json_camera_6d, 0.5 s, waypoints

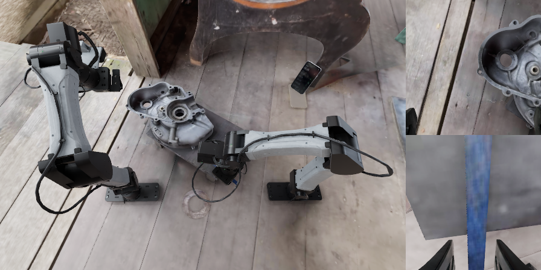R 86 147 778, 1 48 88, 67 -66 35, 36. L -318 -158 696, 1 1 100, 100 -3 -1, 98. Camera 850, 0 -47 -88
{"right": {"position": [0.086, 0.147, 0.778], "rotation": [-0.745, -0.582, 0.326, 0.667, -0.656, 0.353], "gripper": 0.036}, "left": {"position": [-0.318, -0.158, 0.696], "rotation": [-0.031, -0.999, 0.015, 0.999, -0.032, -0.011], "gripper": 0.098}}

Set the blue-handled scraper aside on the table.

{"right": {"position": [0.086, 0.147, 0.778], "rotation": [-0.737, -0.592, 0.326, 0.676, -0.652, 0.343], "gripper": 0.006}, "left": {"position": [-0.318, -0.158, 0.696], "rotation": [-0.031, -0.999, 0.015, 0.999, -0.032, -0.011], "gripper": 0.098}}
